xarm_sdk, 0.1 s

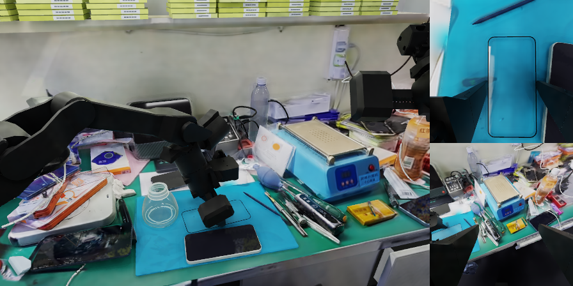R 351 -309 293, 76 0 -65, 1 -100 2, 86. L 423 -24 17, 15 -32 -94, -90 -43 0, 68. Camera -71 -80 453, 88 10 -46, 12 -99 0
right.set_servo_cartesian([351.0, -308.7, 292.6, 178.5, -49.7, 1.7])
right.set_gripper_position(846)
left.set_servo_cartesian([423.1, -23.7, 16.9, -179.8, -20.7, -64.6])
left.set_gripper_position(668)

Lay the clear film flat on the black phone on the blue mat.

right.set_servo_cartesian([351.0, -308.7, 292.6, 178.5, -49.7, 1.8])
right.set_gripper_position(850)
left.set_servo_cartesian([423.1, -23.8, 22.2, -179.8, -20.7, -64.7])
left.set_gripper_position(586)
